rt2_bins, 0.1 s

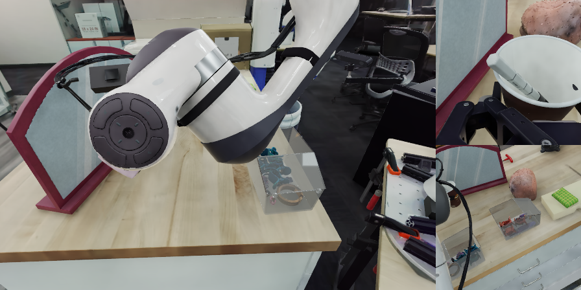R 659 334 147, 67 -60 -43, -67 -75 0, 78. Camera 271 629 393, 48 -67 -56, -82 -57 -1

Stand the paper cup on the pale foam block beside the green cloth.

0 132 110 134 128 128 123 27
